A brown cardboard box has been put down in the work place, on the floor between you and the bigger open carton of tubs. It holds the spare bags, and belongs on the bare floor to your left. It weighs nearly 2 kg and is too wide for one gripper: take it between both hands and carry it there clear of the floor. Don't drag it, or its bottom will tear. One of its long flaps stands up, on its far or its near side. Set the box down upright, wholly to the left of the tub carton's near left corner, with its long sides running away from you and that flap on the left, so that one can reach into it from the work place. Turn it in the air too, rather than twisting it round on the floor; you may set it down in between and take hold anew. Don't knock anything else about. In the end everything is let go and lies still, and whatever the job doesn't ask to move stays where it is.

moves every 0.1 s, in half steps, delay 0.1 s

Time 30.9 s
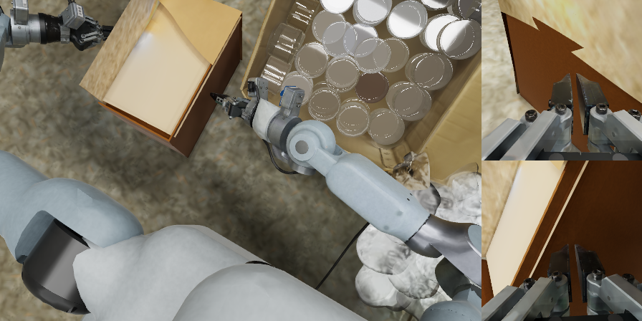C580 R478728330430550551567571522017e596673229 L422729370586547517525490404016e378645284

R550426463501500502540 L432440501500484500540
R548420461501500502540e548476447 L437440493500486503540
R545422463501498502540e542478449 L444446486498488504540
R532434473503500500535 L457464481495490503536
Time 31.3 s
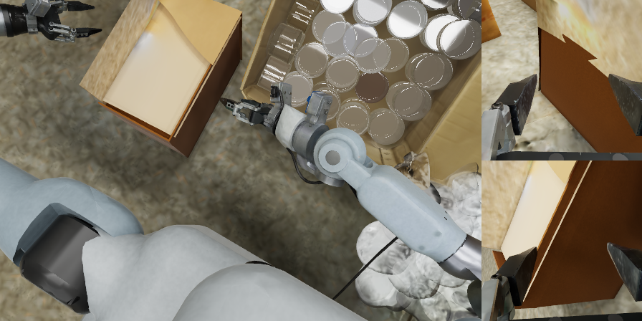C580 R490716322430551551567571521073e606668220 L409715373584545529537492407071e374629285

R525450480503500500521 L467488474492494506523
R509470489501498502510 L483512468489500505511
R503486498 L489518474492502503500
R497494500 L500506490
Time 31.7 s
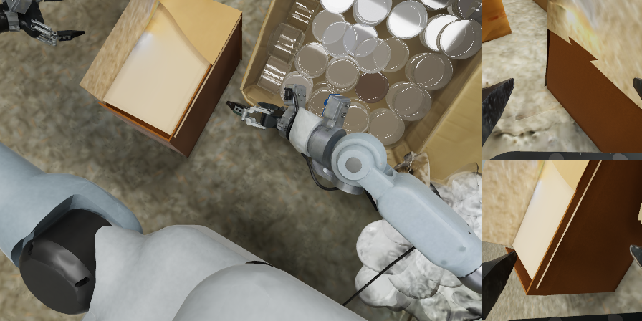C580 R494709319430550551567571522101e610665215 L404710371582548532540491409101e379613293

R497494500
R497496500
R497496500
R498496501
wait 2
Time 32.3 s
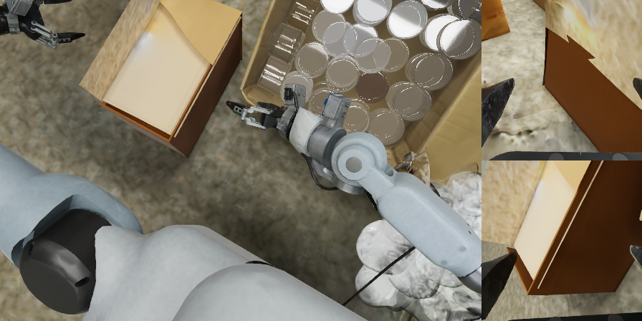C580 R494708319430550551567571522101e610665215 L404710371582547532541490409101e378614293

hold
hold
hold
hold
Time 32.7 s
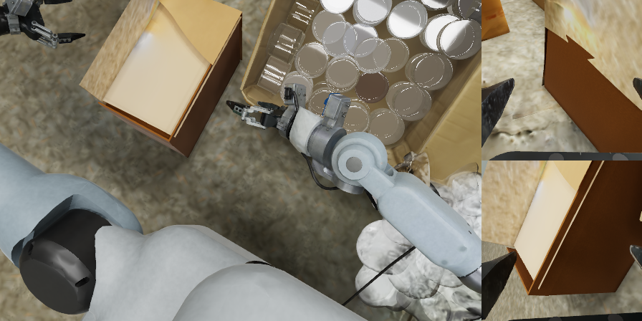C580 R494708319430550551567571522101e610665215 L404711371582547532540490409101e378614293

hold
hold
hold
hold
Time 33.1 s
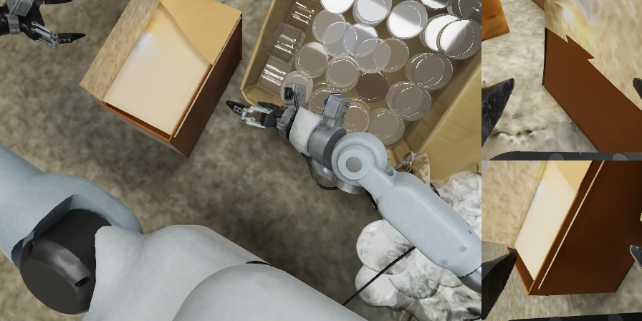C580 R494708319430550551567571522101e610665215 L404711371582547532540490409101e378614293

hold
hold
hold
hold
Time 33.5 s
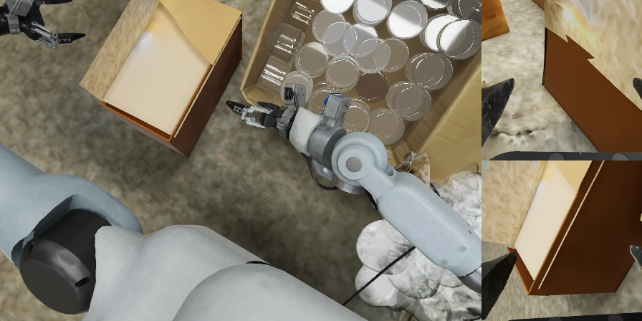C580 R494708319430550551567571522101e610665215 L404711371582547532540490409101e378614293

done
